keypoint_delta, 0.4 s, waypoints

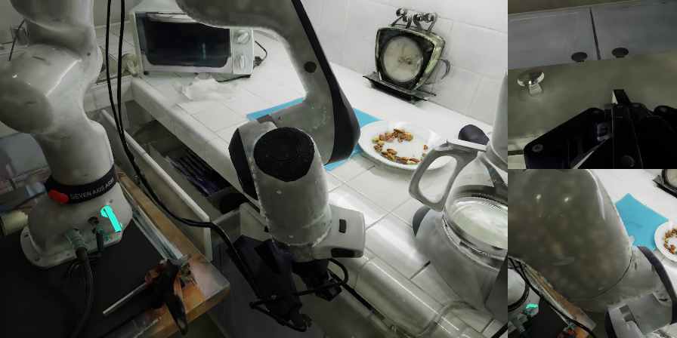R 110 562 400, 22 96 17, -55 -2 84, 0. Camera 691, 0 60 80, 100 -1 0

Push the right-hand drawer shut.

R507496506504500500499499507
